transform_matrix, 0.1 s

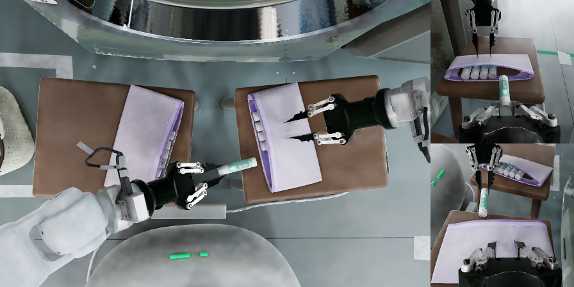R 459 -196 288, -17 68 -71, 97 25 0, 30. L 375 -59 272, 20 -81 -55, -97 -24 0, 18. Camera 452 -2 956, -3 -6 -100, 0 -100 6
right matrix: -0.179 0.968 -0.173 0.459 0.687 0.249 0.683 -0.196 0.705 0.003 -0.710 0.288; gripper: 0.030
left matrix: 0.130 -0.971 0.202 0.375 -0.532 -0.240 -0.812 -0.059 0.836 -0.002 -0.548 0.272; gripper: 0.018

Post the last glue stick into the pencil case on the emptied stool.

right matrix: -0.178 0.969 -0.173 0.459 0.687 0.248 0.683 -0.197 0.704 0.003 -0.710 0.288
left matrix: 0.129 -0.971 0.203 0.376 -0.531 -0.241 -0.813 -0.060 0.838 -0.003 -0.546 0.273; gripper: 0.000
